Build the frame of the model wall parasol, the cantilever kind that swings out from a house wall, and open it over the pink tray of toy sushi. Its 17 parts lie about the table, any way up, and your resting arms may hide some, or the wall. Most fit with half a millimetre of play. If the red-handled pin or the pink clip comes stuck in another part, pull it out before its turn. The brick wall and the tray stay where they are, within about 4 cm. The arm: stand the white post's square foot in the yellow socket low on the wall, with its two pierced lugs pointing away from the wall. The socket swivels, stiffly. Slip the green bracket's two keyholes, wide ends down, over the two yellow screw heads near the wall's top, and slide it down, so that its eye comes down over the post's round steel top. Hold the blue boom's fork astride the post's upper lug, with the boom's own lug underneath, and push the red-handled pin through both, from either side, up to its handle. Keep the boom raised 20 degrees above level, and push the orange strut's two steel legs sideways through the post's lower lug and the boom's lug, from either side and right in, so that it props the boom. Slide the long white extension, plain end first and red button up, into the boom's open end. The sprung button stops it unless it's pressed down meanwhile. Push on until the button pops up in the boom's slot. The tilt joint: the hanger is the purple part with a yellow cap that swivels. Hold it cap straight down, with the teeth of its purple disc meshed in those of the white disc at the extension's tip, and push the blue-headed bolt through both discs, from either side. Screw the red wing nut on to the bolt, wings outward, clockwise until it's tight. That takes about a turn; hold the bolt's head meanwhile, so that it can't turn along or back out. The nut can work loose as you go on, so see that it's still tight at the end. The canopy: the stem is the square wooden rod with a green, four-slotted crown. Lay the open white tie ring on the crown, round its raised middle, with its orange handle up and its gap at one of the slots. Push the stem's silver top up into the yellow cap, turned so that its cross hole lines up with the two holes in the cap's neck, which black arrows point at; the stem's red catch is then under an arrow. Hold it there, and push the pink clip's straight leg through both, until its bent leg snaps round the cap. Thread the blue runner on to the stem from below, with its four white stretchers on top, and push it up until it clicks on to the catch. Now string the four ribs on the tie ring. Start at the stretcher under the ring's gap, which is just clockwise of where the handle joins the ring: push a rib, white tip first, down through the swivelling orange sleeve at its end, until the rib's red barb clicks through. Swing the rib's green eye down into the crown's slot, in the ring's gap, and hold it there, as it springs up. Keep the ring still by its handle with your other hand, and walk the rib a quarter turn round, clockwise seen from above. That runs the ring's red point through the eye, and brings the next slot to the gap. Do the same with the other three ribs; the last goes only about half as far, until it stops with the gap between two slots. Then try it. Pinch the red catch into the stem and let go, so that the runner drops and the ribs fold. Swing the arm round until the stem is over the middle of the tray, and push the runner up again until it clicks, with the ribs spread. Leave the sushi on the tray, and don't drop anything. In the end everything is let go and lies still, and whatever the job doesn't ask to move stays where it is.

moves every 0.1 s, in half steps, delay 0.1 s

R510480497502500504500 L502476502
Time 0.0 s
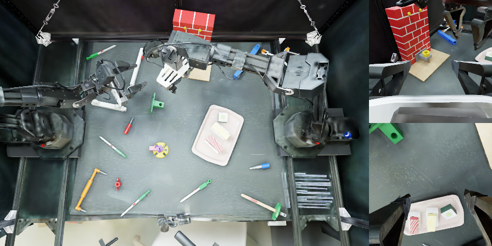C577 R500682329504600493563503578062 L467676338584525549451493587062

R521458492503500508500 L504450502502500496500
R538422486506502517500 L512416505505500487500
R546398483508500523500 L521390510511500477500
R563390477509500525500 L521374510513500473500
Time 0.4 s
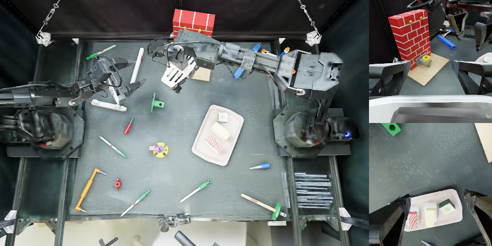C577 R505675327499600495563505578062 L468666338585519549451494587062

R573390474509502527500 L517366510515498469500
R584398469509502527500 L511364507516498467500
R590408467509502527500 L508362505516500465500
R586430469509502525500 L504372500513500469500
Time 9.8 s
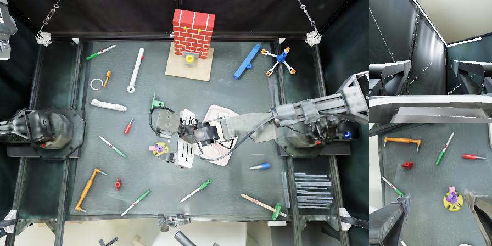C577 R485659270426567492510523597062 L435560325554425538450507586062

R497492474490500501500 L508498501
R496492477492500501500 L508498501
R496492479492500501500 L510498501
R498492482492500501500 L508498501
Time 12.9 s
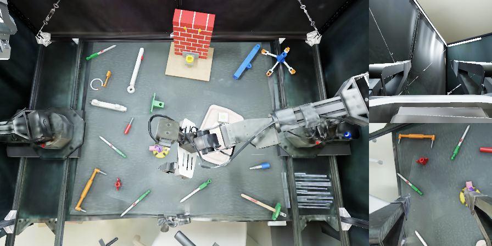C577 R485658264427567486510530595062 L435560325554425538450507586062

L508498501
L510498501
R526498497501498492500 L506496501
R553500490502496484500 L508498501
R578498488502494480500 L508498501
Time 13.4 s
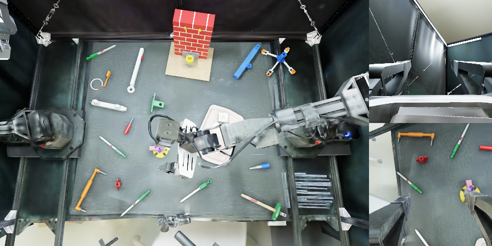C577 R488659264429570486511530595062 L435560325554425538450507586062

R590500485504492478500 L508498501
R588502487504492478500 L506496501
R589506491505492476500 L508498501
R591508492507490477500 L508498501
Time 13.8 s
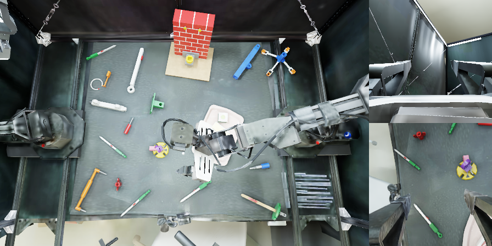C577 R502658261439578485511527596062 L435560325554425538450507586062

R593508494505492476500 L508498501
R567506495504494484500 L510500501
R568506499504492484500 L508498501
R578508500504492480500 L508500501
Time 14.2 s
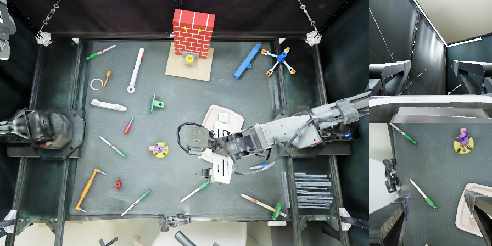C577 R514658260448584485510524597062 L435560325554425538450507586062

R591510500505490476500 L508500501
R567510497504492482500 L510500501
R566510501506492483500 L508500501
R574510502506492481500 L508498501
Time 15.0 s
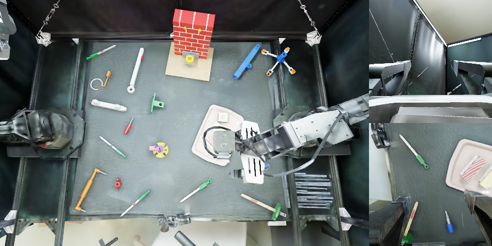C577 R537657261466593485507518598062 L435560325554425537450507586062

R542512502503494488500 L508500503
R536512502503494490500 L508500501
R530510503503496492500 L508500503
R528512503503496490500 L506500503
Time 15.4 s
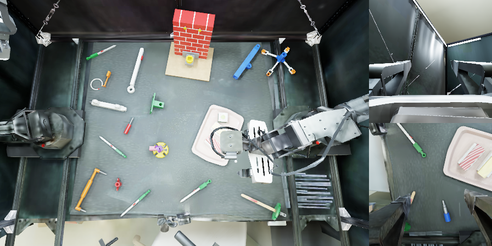C577 R542657261470594485506517598062 L435560325554425537450507586062

R526512503503496490500 L508500503
R526512503503496492500 L506500503
R524512503503496492500 L508500503
R518512502503496494500 L508500503
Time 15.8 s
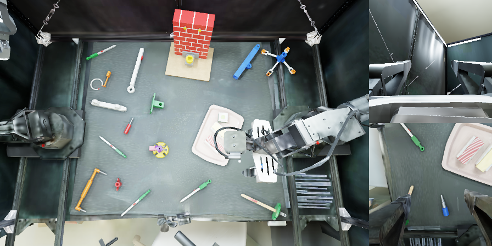C577 R545657261473595486505517598062 L435560325554425537450507586062

R512512501503496494500 L508500503
R510512501 L508500503
R508512501 L508500503
R506510501 L506500503
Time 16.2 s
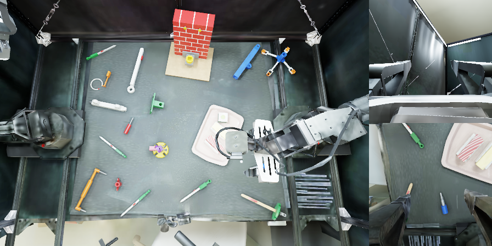C577 R546657262473595486505516599062 L435560325554425537450507586062

R506510501 L508502503
R508510501 L508502503
R506510501 L508502503
R508512501 L508500503
R506512501 L508500503
R506512501 L508500503
R506510501 L508502505
R506512501 L508500503
R506512501 L506500503
R506510501 L504498500
R508512501 L506500501
R506512501 L504500502
R506510501 L504500500
R508510501 L506500501
R506512501 L504500502
R506510501 L504500500
R506512501 L504500500
R506512501 L506502501
R508512499 L504500500
R506510501 L504500500
R497510524506504501500 L504500500
R489508547512510503500 L506502503
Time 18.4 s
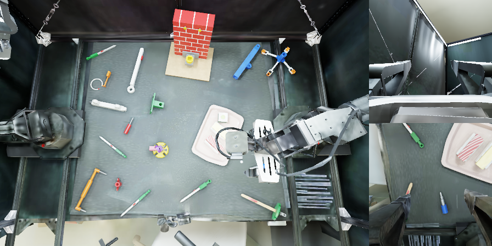C577 R546657262473595486505516599062 L436560325554425538450507586062

R486512571518516504500 L504500500
R489516585522518502500
R492516572518516502500
R496516574518516500500 L504500502
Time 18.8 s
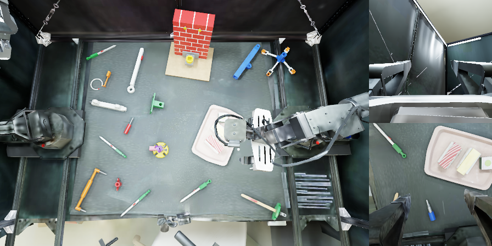C577 R543658273469595498513506599062 L436560325554425537450507586062

R499518580520516500500 L504500502
R501516583520518500500 L506500501
R505516585522518500500 L504502500
R507514587522518498500
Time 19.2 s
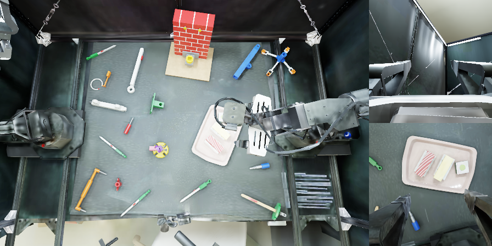C577 R542658286467594512522496598062 L436560325554425537450507586062

R507512583522518498500
R513512586522518498500
R517510588522518498500
R517508582522518498500
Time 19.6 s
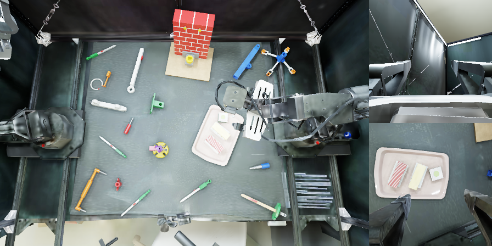C577 R543658300467591526531484594062 L436560325554425538450507586062

R521508583523518496500
R522506575521516496500
R523506569519516496500
R518506554514512498500
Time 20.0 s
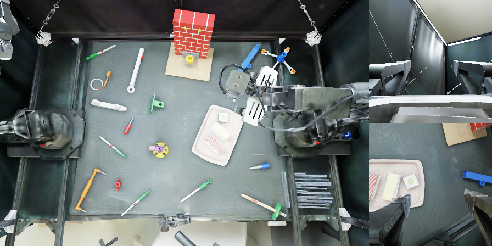C577 R545658312470587540539473588062 L436560325554425537450507586062

R517508546513510495500
R518508538511508495500
R517510532511508495500
R515510528509506495500
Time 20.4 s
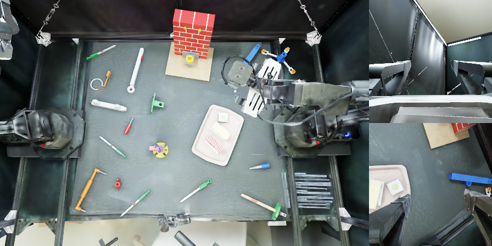C577 R547657318472584546543468584062 L436560325554425537450507586062

R513508526507506495500
R513508526506506497500
R514508524507506495500
R514508522507506495500
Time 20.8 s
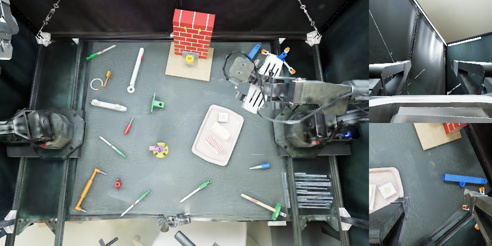C577 R548657322473582549545465583062 L436560325554425537450507586062

R512510517505504494500
R511510513502504496500
R509510509
R507512507
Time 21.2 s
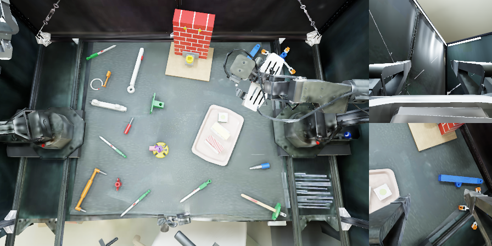C577 R548657323473582551546464582062 L436560325554425537450507586062

R507512507
R507512507
R507512507
R507512507
R508510505
R508510505
R507512507503502494500
R507512507501502494500
R508512505
R508512505
R508512505
R506512505
R506510505
R507510507
R508512505
R508512505
R508510505
R506510505
R508512505503502494500
R508512505503502494500
R508512505
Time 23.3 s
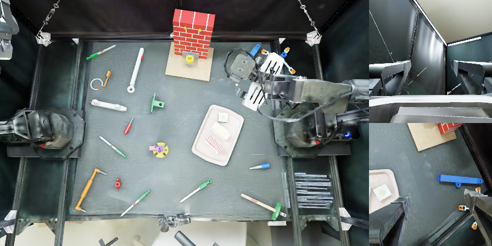C577 R549656323473582551546464581062 L436560325554425537450507586062

R506512503
R506512503
R508512503 L513516511499496508500
R508512503 L522528522498490516500
R506512503 L532548536495484526492
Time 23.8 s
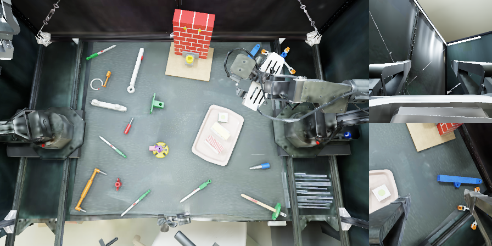C577 R549656323473582551546464581062 L438561326556427538449505586062

R506512503 L535564546495480532492
R506514503 L528556539495486526495
R506512503 L526560541493486525495
R506512503 L525566545493484529495
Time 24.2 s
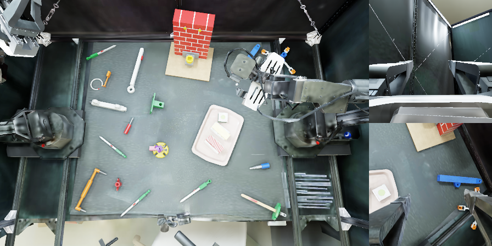C577 R549656323473582551546464581062 L443569332563437545440498580053

R506512503 L524562539493486527500
R506512503 L520568542493486527495
R506512503 L518574542493486529495
R506514503 L514568540495486528500
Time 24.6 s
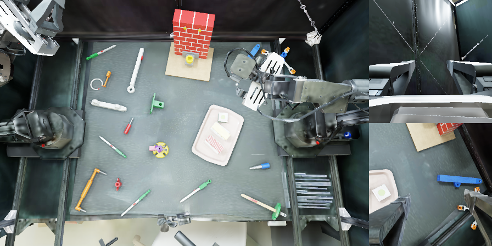C577 R549657324474582552546464581062 L447580339569450552435490575046

R504510502 L512570539493488529495
R504512502 L510576539493488531500
R504510502 L508570539493488527500
R504510502 L506572537493490527500
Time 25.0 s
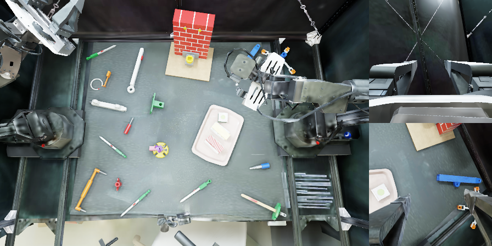C577 R549657324474582552546463581062 L450591345573464558433480571042

R504508502 L502578536493488529500
R504508502 L500574534493490529500
R504510502 L499574532491492527500
R504510502 L494580534491490529500
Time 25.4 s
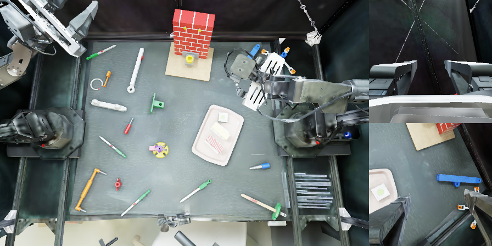C577 R549657324474582552546463581062 L451603350575479563434470569042

R504508502 L493576531491490527500
R504508502 L491576527489494527500
R504508502 L487582527487494527500
R504508502 L485576525489494527500
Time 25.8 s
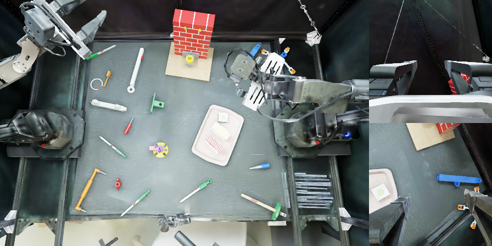C577 R549657324474582552546463581062 L451616355575495566438461568042

R504508502 L484580520487494527500
R504508502 L482584518487494529500
R504508502 L482582518489498525500
R502508502 L485552512492498515500
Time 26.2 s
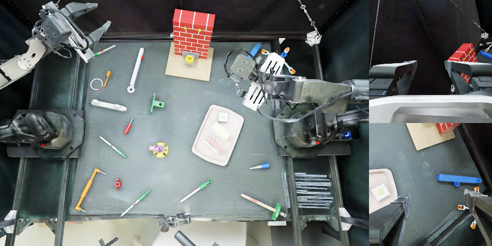C577 R549657324474582552546463581062 L449630358574511567444455569042

R504510502 L489522505495498506500
R502510502 L492506503
R504508502 L492504501
R504510502 L492504503
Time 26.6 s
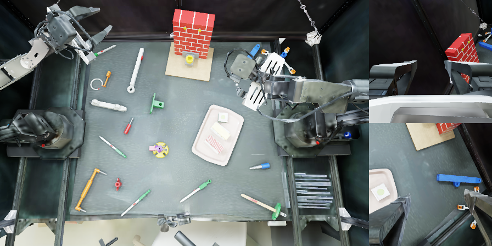C577 R549657324474582552546463581062 L449632359573515566446454570042

R504510502 L492504503
R504508502 L492502503
R502510502 L492504503
R504510502 L494502501
R504508502 L494504501
R504508502 L492504503
R502510502 L492502503
R504508502 L494502501
R504508502 L492502503
R504508502 L494502501
R504508502 L492502503
R504508502 L494500501
R504508502 L492502503
R504510502 L492500503
R504508502 L494502503
R504508502 L492500503
R504508502 L494502501
R502508502 L494502503
R504510502 L494502501
R502506502 L494500501
R502508502 L494502501
R502506502 L492500503
R502504502 L494522499495500506500
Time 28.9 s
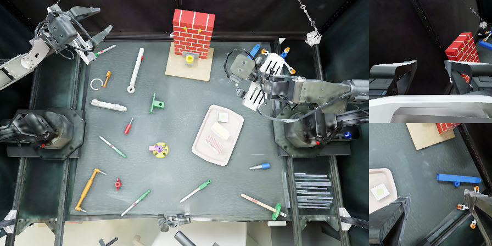C577 R549657324474582552546463581062 L449632359573515566446453570042

R502506502 L494544495493504513500
R502504502 L491570491488508523500
R504506502 L489582487485510527500
R502506502 L489566491488508521500
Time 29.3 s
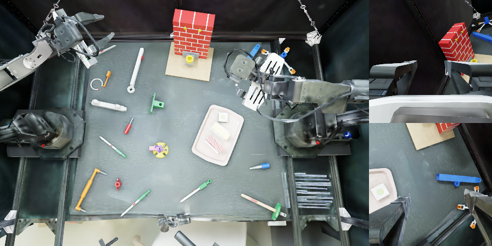C577 R549657324474582552546463581062 L449642357574527561456452576042

R502506502 L487566487488508521500
R502506500 L484572482484510522500
R500504502 L486568482486510521500
R502504500 L480570480484510520500
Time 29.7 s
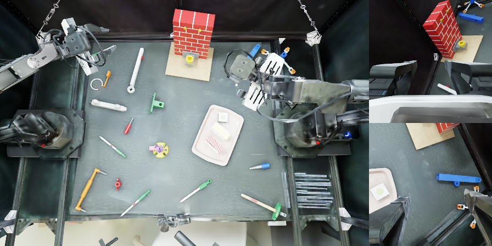C577 R549657324475582552546463581062 L448654354573542553468452582042

L479574474482510522500
R502506502 L478566476484508518500
L475566473482510518500
L471570467480512520500
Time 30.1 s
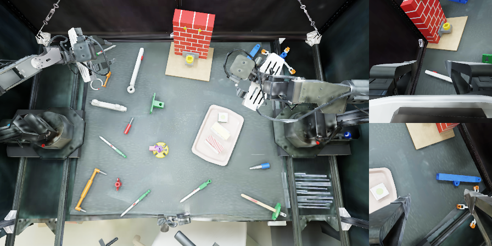C577 R549658324475582552546463581062 L445666350570556543481456588042

L473562471482510518500
L472560465482510518500
L470564459478512520500
L472556463480510516500
